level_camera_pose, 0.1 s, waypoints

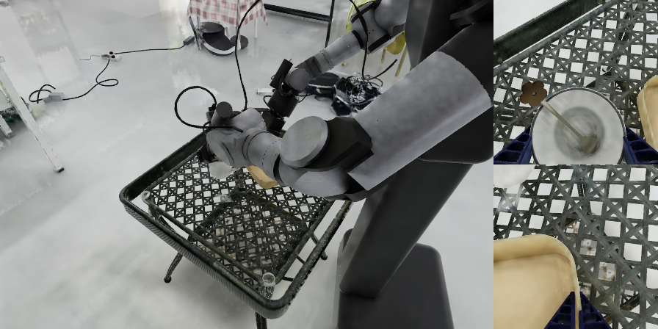R 26 693 801, -54 76 -36, -37 17 91, 5. L -87 612 683, -23 74 64, 94 0 34, 75. Camera 734, 0 69 72, 100 0 0
R506673450446576464463517591005 L478653421477574564594500534075

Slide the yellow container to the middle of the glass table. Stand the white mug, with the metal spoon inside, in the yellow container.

R502672449447576461458517589000 L478651421478573565595501531050
